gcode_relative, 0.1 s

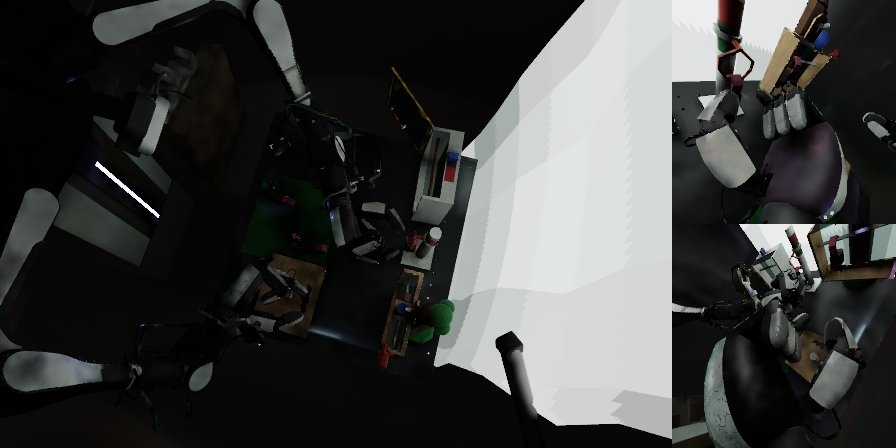R 428 -175 151, 81 14 -57, 8 -99 -13, 26, tips 19 98 73, 20 47 77, 16 74 8, 35 72 0, 52 73 -14. L 581 7 97, 91 1 -41, 2 -100 0, 31, tips 33 -97 69, 30 -39 70, 21 -72 11, 36 -69 -3, 50 -67 -14. Camera 531 -268 1162, -7 25 -97, 97 26 0

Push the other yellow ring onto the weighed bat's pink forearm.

T1 G91 G1 X0.0 Y0.0 Z0.0 A0.0 B0.0 C0.0 S32.1
T2 G91 G1 X-12.9 Y1.4 Z4.9 A-0.5 B0.4 C-0.1 S36.1
